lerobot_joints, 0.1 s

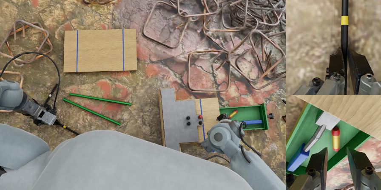R joints -62 43 -24 105 -89 -7 -67, 317 -286 82, 39 -25 -88, 55 83 1, 24. L joints 56 -16 47 -79 4 -17 26, 82 404 11, -14 -36 -92, -98 17 8, 8. Camera 108 20 1174, 18 6 -98, 31 -95 0
{"right_j1.pos": -61.9, "right_j2.pos": 42.7, "right_j3.pos": -23.8, "right_j4.pos": 104.7, "right_j5.pos": -88.6, "right_j6.pos": -7.1, "right_j7.pos": -66.6, "right_grip.pos": 23, "left_j1.pos": 56.0, "left_j2.pos": -16.3, "left_j3.pos": 46.8, "left_j4.pos": -79.2, "left_j5.pos": 4.0, "left_j6.pos": -17.3, "left_j7.pos": 25.7, "left_grip.pos": 8}

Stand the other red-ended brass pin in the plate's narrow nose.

{"right_j1.pos": -61.4, "right_j2.pos": 43.2, "right_j3.pos": -24.0, "right_j4.pos": 103.0, "right_j5.pos": -88.6, "right_j6.pos": -6.9, "right_j7.pos": -65.6, "right_grip.pos": 25, "left_j1.pos": 56.0, "left_j2.pos": -16.3, "left_j3.pos": 46.8, "left_j4.pos": -79.2, "left_j5.pos": 4.0, "left_j6.pos": -17.3, "left_j7.pos": 25.7, "left_grip.pos": 0}
